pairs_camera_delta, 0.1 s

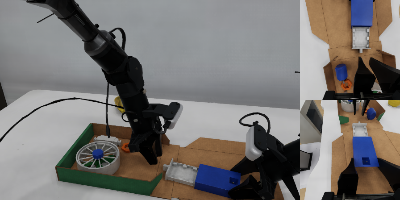R 194 185 548, -66 53 53, 35 -42 84, 64. L 12 136 591, 31 90 30, -35 40 -85, 26. Camera 435, 0 -89 -45

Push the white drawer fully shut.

R: position x=+0 y=+0 z=+0 rotation rx=+0.0 ry=+0.1 rz=+0.0 grip=-41 | L: position x=+8 y=+12 z=+9 rotation rx=+1.1 ry=+0.3 rz=-0.8 grip=+1
